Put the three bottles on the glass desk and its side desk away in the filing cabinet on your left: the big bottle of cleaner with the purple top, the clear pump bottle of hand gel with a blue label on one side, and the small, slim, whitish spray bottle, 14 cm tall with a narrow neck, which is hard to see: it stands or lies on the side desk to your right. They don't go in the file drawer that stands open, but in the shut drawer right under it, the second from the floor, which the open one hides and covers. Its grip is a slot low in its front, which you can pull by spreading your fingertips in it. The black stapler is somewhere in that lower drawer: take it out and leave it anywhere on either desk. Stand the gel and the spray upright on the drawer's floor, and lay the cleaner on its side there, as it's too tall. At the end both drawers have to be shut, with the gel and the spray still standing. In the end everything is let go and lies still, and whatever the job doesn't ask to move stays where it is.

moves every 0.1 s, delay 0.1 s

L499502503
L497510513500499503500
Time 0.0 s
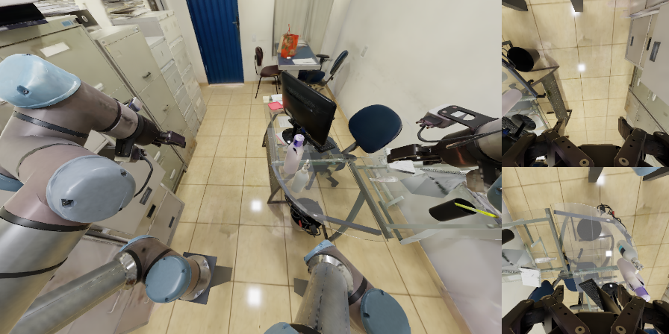C554 R609588317508588547401501515087 L426588342506587548401500513087

L494521528499497506500
L489537546498495510500
L481554562497493514500
L472573575496491517500
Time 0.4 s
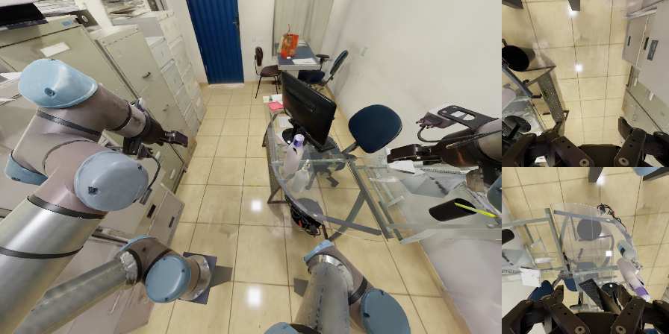C554 R609588317508588547401501515087 L425593347501588548401496511087

L462592582495489521500
L467576565496491517500
L458590564495491519500
L447603560493490521500
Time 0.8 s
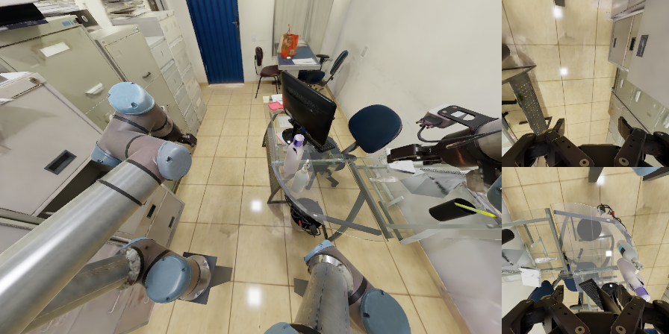C554 R609588317508588547401501515087 L418611365485588544402481503087

L456585546494492517500
L444602542493491520500
L433615534492491523500
L444594524493493519500
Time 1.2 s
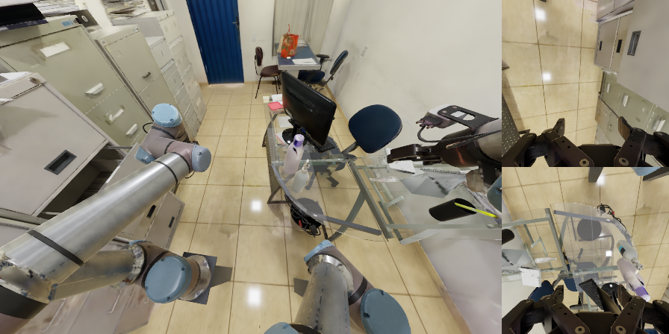C554 R609588317508588547401501515087 L406633378468587538406466497087

L432608516491492521500
L423616503490492523500
L437594498492494518500
L429603486490493521500
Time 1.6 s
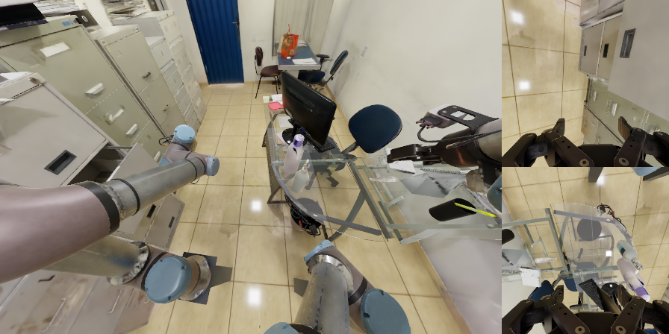C554 R609588317508588547401501515087 L390659383450582529414450494087

L424605473489494522500
L439583475491495517500
L435586464490495518500
L434583454489495518500
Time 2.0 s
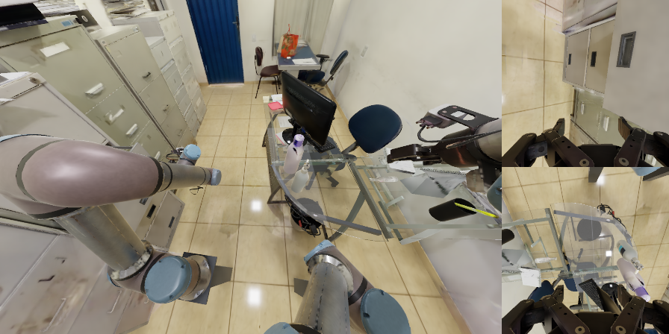C554 R609588317508588547401501515087 L374683379436574520424436495087

L433582445488495519500
L435577439488495519500
L443566440489496517500
L454552447491497514500
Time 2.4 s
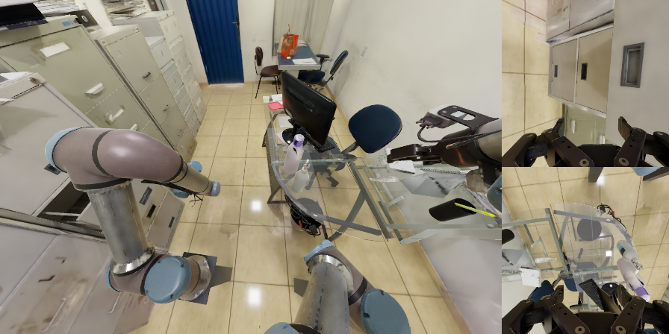C554 R609588317508588547401501515087 L358702367425565510434425498087

L466537459493498510500
L479523472495498506500
L488513483497499504500
L494507491
